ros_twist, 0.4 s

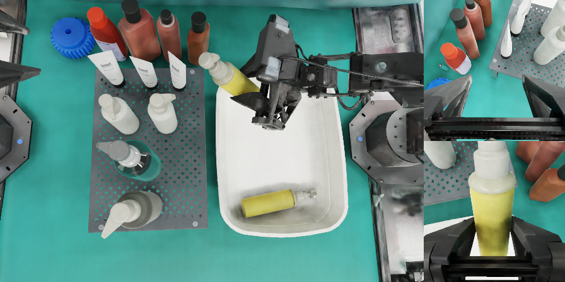R 70 -85 187, 19 67 -72, 98 -21 6, 38. L 84 248 287, 25 -68 -69, -94 -34 0, 64. Camera -127 -8 691, 18 -5 -98, 0 -100 5

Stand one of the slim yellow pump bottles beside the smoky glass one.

right_twist: {linear: {x: 0.081, y: 0.075, z: 0.068}, angular: {x: 0.46, y: -0.09, z: -0.05}}
right_gripper: {position: 0.000}
left_twist: {linear: {x: 0.042, y: -0.113, z: 0.091}, angular: {x: -0.01, y: -0.02, z: -0.03}}
left_gripper: {position: 0.065}
